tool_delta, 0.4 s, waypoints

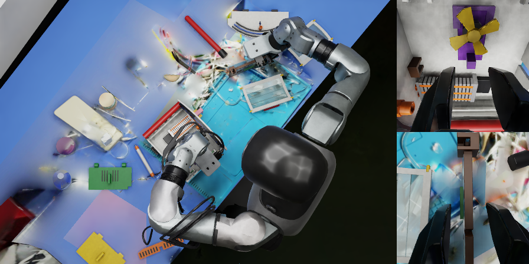R 160 1146 419, -47 87 -19, -38 -1 93, 31. L -29 1148 165, -13 99 10, -73 -3 -68, 31. Camera 1206, 0 98 18, 100 0 0

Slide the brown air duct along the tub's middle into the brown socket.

R501491510505502501499 L501500500499501499501
